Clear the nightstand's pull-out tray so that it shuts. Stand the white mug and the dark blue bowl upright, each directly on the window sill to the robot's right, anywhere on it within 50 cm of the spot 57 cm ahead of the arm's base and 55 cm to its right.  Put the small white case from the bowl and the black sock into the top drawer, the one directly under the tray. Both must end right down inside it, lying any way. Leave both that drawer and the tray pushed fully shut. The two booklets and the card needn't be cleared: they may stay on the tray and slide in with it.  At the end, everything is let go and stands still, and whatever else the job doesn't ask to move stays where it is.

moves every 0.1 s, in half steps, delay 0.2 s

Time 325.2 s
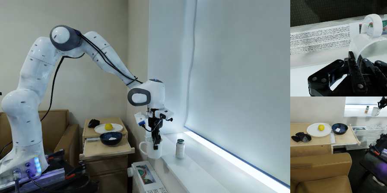C508 R516597440501600507488493599006e415469434

R681474465500510504494
R672484468499510503494
R662494471497512504494
R618526483497510504494
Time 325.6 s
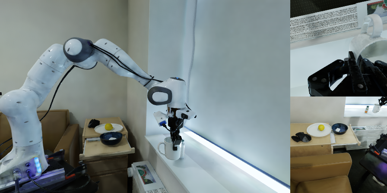C508 R540594434501600508493492599006e428482433

R582552496497508504494
R549558507
R529548512
R518524513
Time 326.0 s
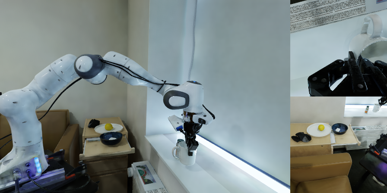C508 R555601429501600507496493600006e439499431

R516504509
R510500510
R507506510
R507506508
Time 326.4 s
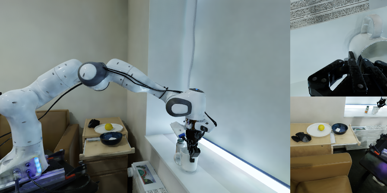C508 R557607430500600507496493600006e442506430

R505506509
R505506509
R505506509
R505506509
R505506509
R505506509
R505506509
R505506509499504503538
R505506509499504503538
R505506509498504501536
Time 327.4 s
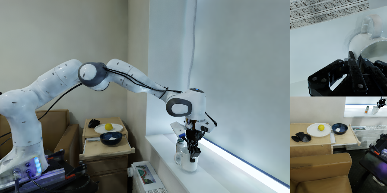C508 R557607430500600507496493600007e442506430

R505500504498502501527
R504492503498502501518
R500488500498500501510
R497490499
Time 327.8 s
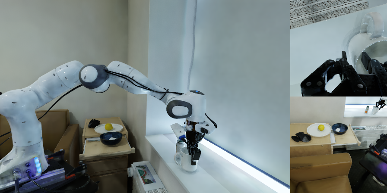C508 R558609431500600507497493600039e443508430

R495494496
R494498494
R494498494
R496498493
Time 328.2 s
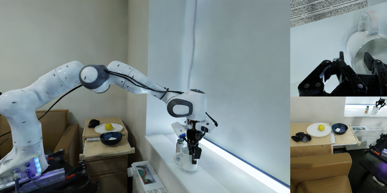C508 R559608431500600508498492600044e443509430

R495498496
R495498496
R496498497
R497498499
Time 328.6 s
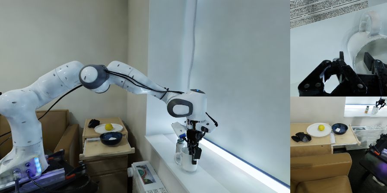C508 R558608431500600507498493600044e443509430

hold
R496464497
R496430497
R471406518503498501500
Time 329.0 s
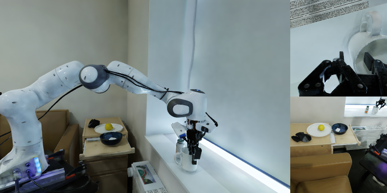C508 R558608430500600507497493600044e443508430

R442396540504496500500
R400424575505492502500
R363456600506490503500
R343482613505486502500
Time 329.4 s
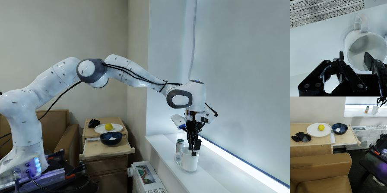C508 R557596433500600508496492600044e439500431

R333494616507486501500
R329498613506486499500
R329496609508486498500
R331496608508486498500
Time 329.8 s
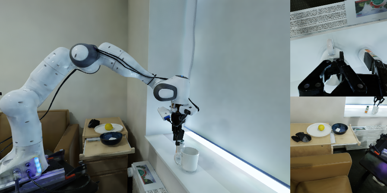C508 R538592450497599510491490599044e428484438

R335496608510488497500
R339500606509490495500
R343504606509490495500
R346510606509490495500
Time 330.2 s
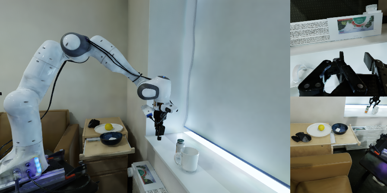C508 R515593468494599513483486597044e416471441

R351514606509490495500
R355520606509492495500
R358524607511494496500
R360530608511494496500
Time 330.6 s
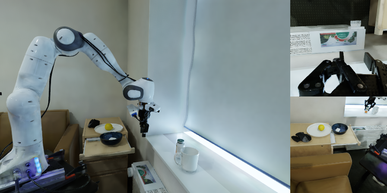C508 R493596485492599515475484595044e406465442

R364534606511494496500
R367538604511494496500
R370540605511494496500
R375542602510494497500
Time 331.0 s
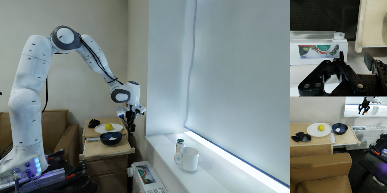C508 R471602502490598518469480593044e400462445

R380542602510496497500
R397542590510496497500
R412542582507498496500
R439536560505500497500
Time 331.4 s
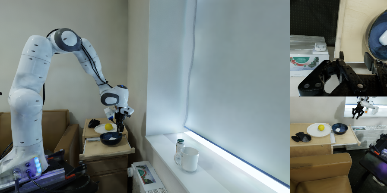C508 R450607518489597521463476590044e396462450

R460528547505502497500
R483518527505504497500
R500512516505506497500
R509508509504506495500
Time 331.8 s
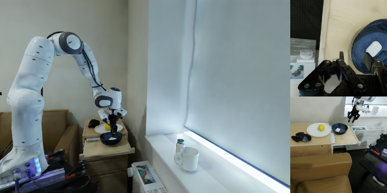C508 R438612527487597522460475588044e395464455

R511506508504506495500
R511506508504506495500
R508506507503506496500
R506506506
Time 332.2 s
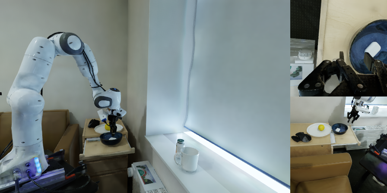C508 R438612528488597523460474588044e395464455

R504504503
hold
hold
hold
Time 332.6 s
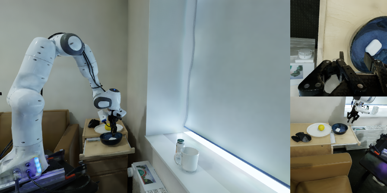C508 R439613529490597524462474589044e396465456

hold
R501522511
R503546521
R502570529
R502586533
R504586532
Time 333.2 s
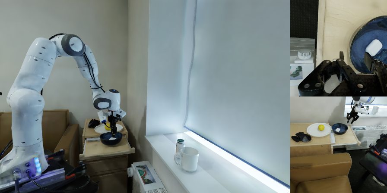C508 R438615530490597524462474589044e397467458

R505582529
R505568527
R506556524
R506540519
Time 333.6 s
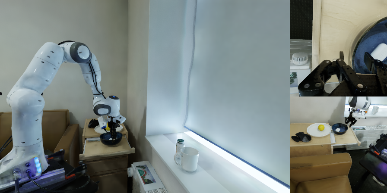C508 R437627533490597523462475589044e402474465

R507530517
R509518513
R509508509
R508502507
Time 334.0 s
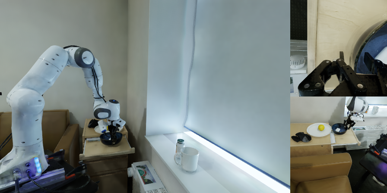C508 R437634535490597523462475589044e404479468

R507500505
R507500505504498503460
R507500505504498503460
R506500503503500501460
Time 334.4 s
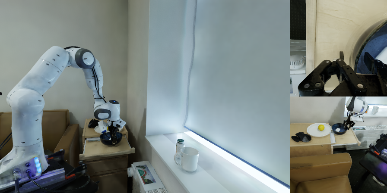C508 R437634535490597523462475589043e405480469

R504502503501500502469
R499502503501500502478
R497502499500500500487
R498504496498500501490
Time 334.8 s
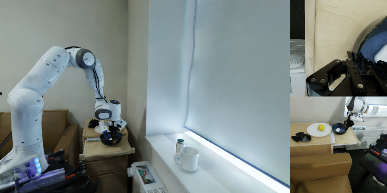C508 R438634536490596525462473589012e406480468

R500504496498500501490
R500504496498500501490
R500504496
R500472496
R500440496
R512400475498506501490
R524368453499512498491
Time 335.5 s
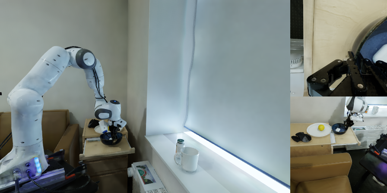C508 R438633536489596525462473588010e406479467

R545372414499520498491
R553382385500528500491
R560404363500532500491
R564420354501536502491
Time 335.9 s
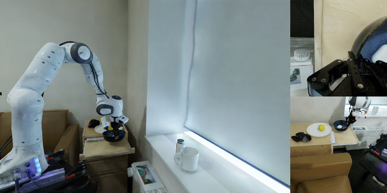C508 R444624530492597525467474591009e403473463

R569430358503536501491
R573432367503536501491
R586430385504536500491
R599428401505538502491
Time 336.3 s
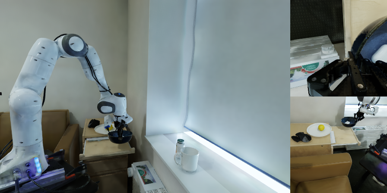C508 R457618509497597524485476596009e402467453

R615426426507540501491
R629426448507542501491
R643428479506542499491
R654434498504540500491
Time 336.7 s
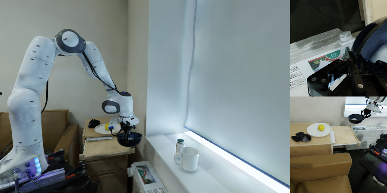C508 R473614491501597524504476597009e404465447

R663444519504540500491
R667454530503538501491
R671458534502536499491
R673460538500536500491
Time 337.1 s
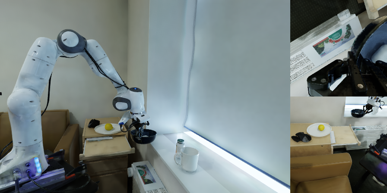C508 R494607488507596526523473594009e408467446

R661474536500534500491
R647488536500530500491
R605516530499520498491
R568540525497512499491
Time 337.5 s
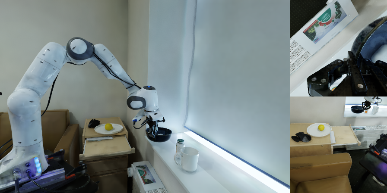C508 R517605491511596525540473588009e416476451

R539542517500506500491
R526530515
R525508516
R519502515
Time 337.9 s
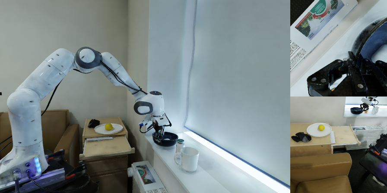C508 R525614492512597522545475586009e423485455

R513510511
R510516510
R507514510
R507514508
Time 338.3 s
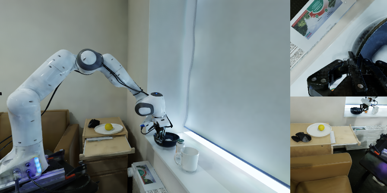C508 R527615493513596523545474585009e424487455

R504514507
R504512507
R504512507
R504512507
R504512507
R504512507
R504512507499500498535
R503512505499500498535
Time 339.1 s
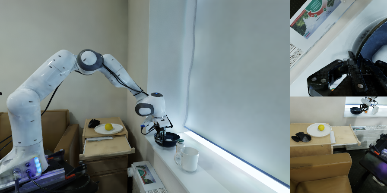C508 R527615493513596524546473585009e425488455

R499476498499500498534
R497432490499500498525
R465390482497484499519
R430362472495466498511
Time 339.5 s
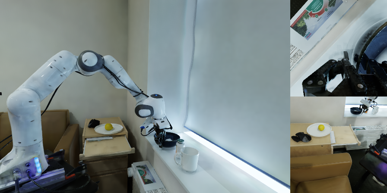C508 R527617493513596523546474585032e425488455

R375400475488438502508
R335446481484418504505
R311492487481406503508
R304518491479398503500
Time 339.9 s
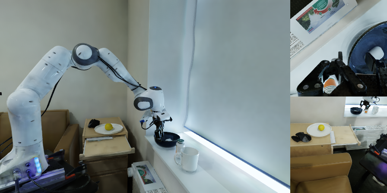C508 R523605492511597523529475592051e420480452

R308530490479396500510
R317534490480396497505
R323542489482396496510
R325550488482394496505
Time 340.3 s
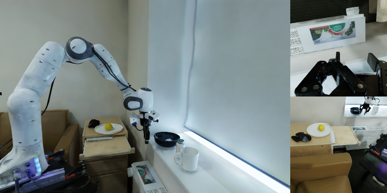C508 R498611493499599516481484597060e413473451

R330562488482394496510
R332570489482394496506
R337582489481394494510
R340596491483394493505
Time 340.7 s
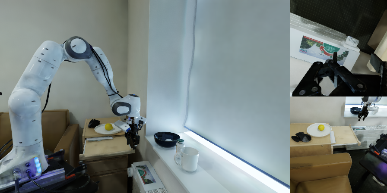C508 R473623494493600505434492575070e410472454

R348602492484398495508
R356604494485402497500
R380588497486416496507
R404572500488426495500
